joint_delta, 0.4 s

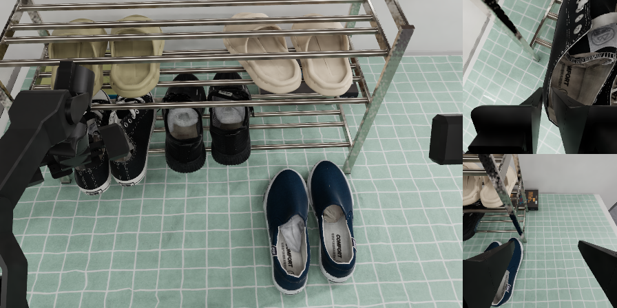R joints 0 72 84 -52 1 0, 349 -301 317, 75 -2 -66, -1 -100 1, 86. L joints -1 110 94 -59 -18 -25, 425 342 137, 26 30 -92, 46 -88 -15, 11. Camera 8 58 746, 58 -2 -81, -3 -100 0

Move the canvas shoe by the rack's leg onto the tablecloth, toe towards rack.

L500499512487500500489
